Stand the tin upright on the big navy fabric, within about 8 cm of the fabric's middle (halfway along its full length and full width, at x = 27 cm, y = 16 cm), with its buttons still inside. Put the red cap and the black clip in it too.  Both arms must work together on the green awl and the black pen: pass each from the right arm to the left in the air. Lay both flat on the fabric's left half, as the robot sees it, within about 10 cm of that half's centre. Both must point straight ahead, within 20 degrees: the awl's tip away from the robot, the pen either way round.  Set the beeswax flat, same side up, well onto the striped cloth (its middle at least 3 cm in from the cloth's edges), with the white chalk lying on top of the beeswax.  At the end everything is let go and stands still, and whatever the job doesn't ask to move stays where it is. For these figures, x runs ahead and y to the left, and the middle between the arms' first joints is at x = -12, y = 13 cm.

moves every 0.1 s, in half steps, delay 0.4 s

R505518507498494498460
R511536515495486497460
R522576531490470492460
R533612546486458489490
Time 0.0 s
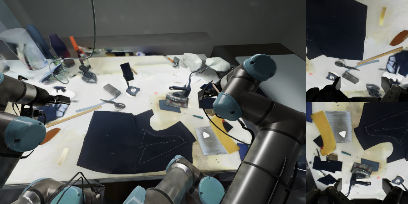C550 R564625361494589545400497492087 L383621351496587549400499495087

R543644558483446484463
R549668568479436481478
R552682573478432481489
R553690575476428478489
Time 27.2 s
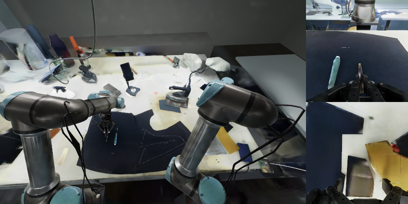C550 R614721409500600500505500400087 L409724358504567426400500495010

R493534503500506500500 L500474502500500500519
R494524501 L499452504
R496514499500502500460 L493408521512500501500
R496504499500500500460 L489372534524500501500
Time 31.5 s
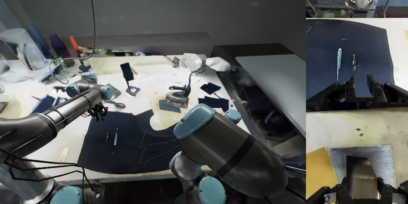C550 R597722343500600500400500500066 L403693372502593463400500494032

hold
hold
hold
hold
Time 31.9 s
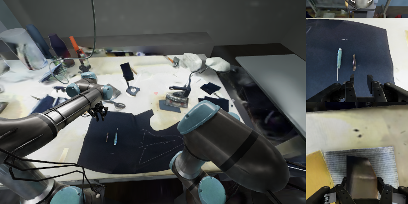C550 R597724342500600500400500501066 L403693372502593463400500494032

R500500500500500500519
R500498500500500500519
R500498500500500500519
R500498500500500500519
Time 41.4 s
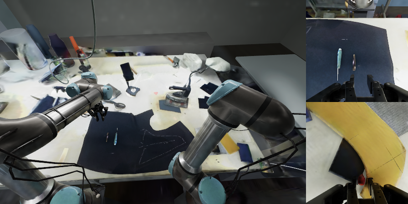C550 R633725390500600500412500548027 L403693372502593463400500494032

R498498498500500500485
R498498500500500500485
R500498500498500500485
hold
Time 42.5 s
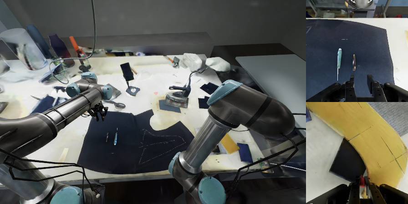C550 R633725389500600500412500548014 L403693372502593463400500494032

R575468324500494500490
R580484309500492500490
R584492301500492500490
R585496297500492498490
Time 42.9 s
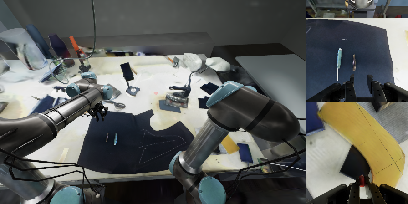C550 R638716381500600500412500547014 L403693372502593463400500494032

R585498295500492498490
R585500293500494498490
R585500293500494500490
R585500293500494500490
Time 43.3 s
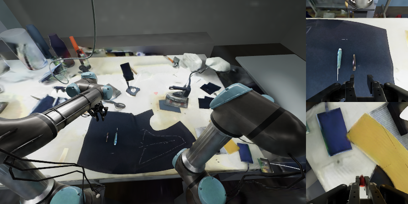C550 R646714360499600500411500545014 L403693372502593463400500494032

R584506301500492500490
R580514311500492500490
R563530350500494498490
R547546385
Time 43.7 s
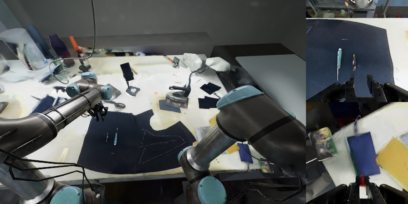C550 R658715333500600500409500542014 L403693372502593463400500494032

R530550427
R517546459
R509534477
R504520491
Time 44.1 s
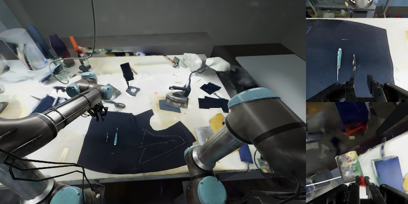C550 R666716314500600500408500539014 L403693372502593463400500494032

R501510496
R500504498
hold
hold
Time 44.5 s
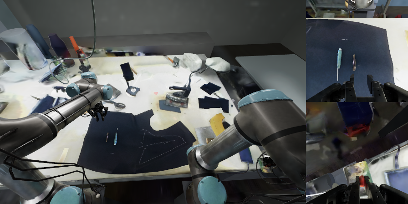C550 R669722307500600500408500539014 L403693372502593463400500494032

hold
R500500500500500500514
R500500500500500500513
R500498500500500500513
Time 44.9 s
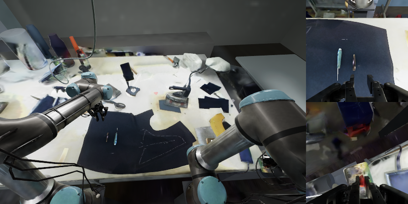C550 R669723306500600500408500539014 L403693372502593463400500494032

R500498500500500500513
R501476504500500500507
R501452506
R499436551
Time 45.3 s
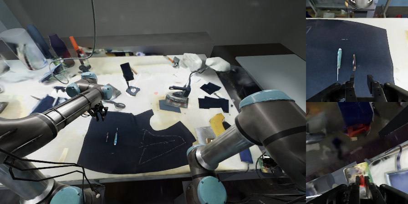C550 R669723306500600500408500539021 L403693372502593463400500494032

R499428598500498500500
R497442649500496500500
R494458689
R493474713500494500500
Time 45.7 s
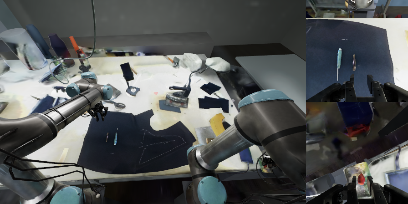C550 R669720307500600500408500539028 L403693372502593463400500494032

R492488727500494500500
R491494733500494500500
R490496737500494500500
R489498739500494500500
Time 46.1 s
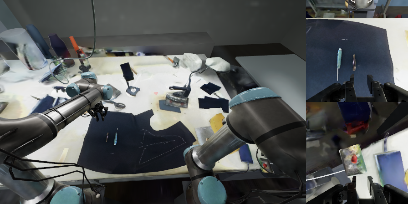C550 R669714322500600500407500538028 L403693372502593463400500494032

R489498739500494500500
R489498741500494500500
R489498741500494500500
R489500741500494500500
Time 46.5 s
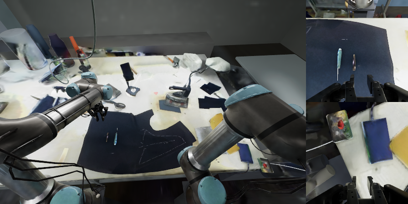C550 R668712353500600500406500535028 L403693372502593463400500494032

R489500739500494500500
R488500737500494500500
R488502735500494500500
R488512710
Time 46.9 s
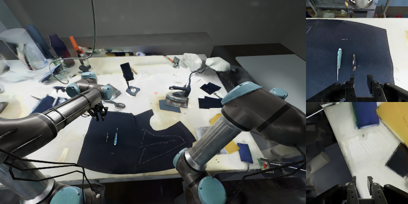C550 R667712382500600500406500533028 L403693372502593463400500494032

R489524684500496502500
R491540637
R493554601
R495546562
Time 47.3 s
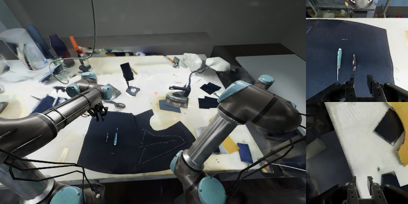C550 R667712410500600500405500530028 L403693372502593463400500494032

R496534536
R498522520
R498512510
R499506504
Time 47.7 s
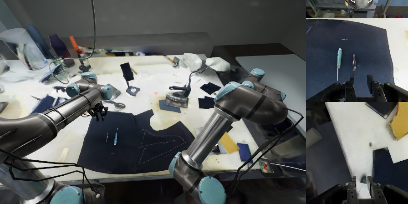C550 R666717426500600500404499529028 L403693372502593463400500494032

hold
hold
R500496498
R500496498
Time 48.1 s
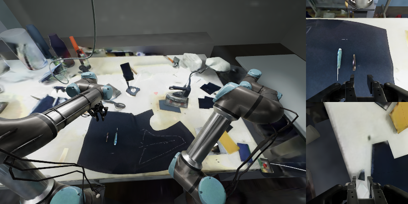C550 R666720428499600500404499529028 L403693372502593463400500494032

R500496498
R500496498
R500496498
R500496498
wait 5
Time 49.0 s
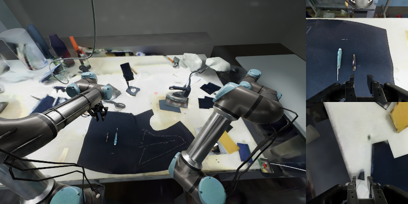C550 R665719428499600500404499529028 L403693372502593463400500494032

R500518500500494498500
R498534500500488498500
R498540500500490498500
R498544500500492500500
R498536500
R498526500
R498518502
R500512502
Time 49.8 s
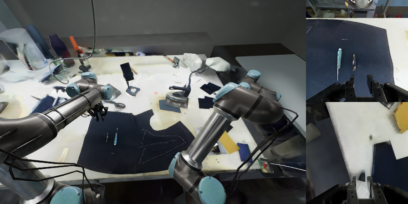C550 R666722428500600500404500526028 L403693372502593463400500494032

R500508502500500500472
R500506502500500500472
R500504502500500500472
hold
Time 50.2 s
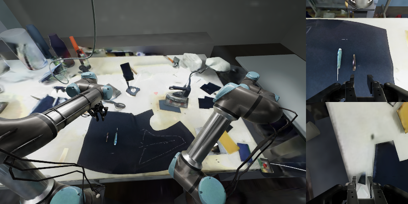C550 R665725428500600500403500525028 L403693372502593463400500494032

R500502500500500500483
R498502500500500500483
R498500500500500500483
hold
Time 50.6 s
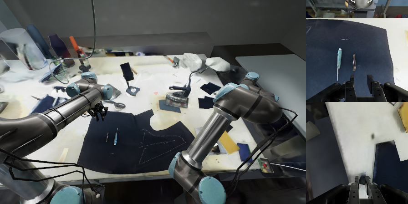C550 R666725428500600500403500525017 L403693372502593463400500494032

R498478498
R499454496
R500430453500498500490
R504408413500496500490
R508424359500494500490
R509446316500492500490
R511468290500492500490
R510482273500490500490
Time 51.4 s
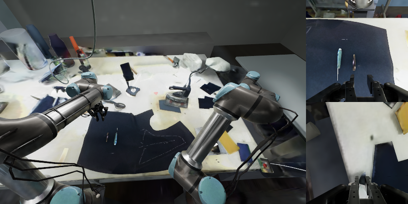C550 R665720426500600500403500524017 L403693372502593463400500494032

R510490265500490500490
R509496260500490500490
R509498258500490498490
R509498258500490498490
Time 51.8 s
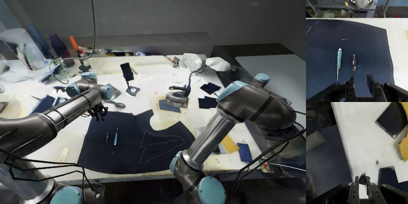C550 R667715404499600500402499521017 L403693372502593463400500494032

R509498258500490498490
R509498260500490500490
R509498260500490500490
R509500260500492500490
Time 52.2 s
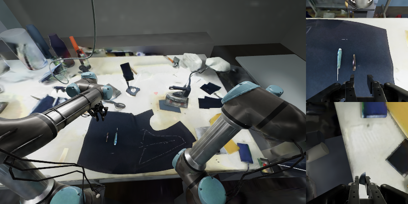C550 R668714375499600500401499517017 L403693372502593463400500494032

R508504264500492500490
R506508270500490498490
R505526313500492498490
R503544353500494498490
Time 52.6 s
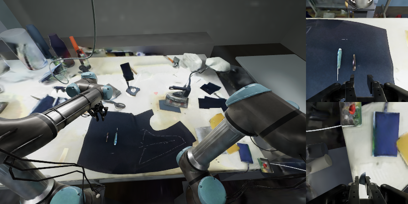C550 R670715346499600500401499513017 L403693372502593463400500494032

R502548404
R500548443
R498534469
R499522485
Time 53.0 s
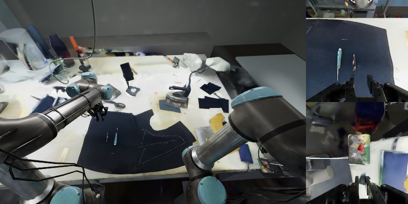C550 R671717321500600500400500509017 L403693372502593463400500494032

R500512492
R499506496
hold
hold
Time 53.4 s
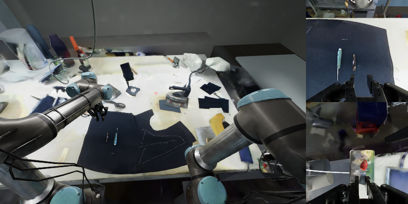C550 R671722314500600500400500509017 L403693372502593463400500494032

hold
hold
R500498500500500500540
R500498500500500500540
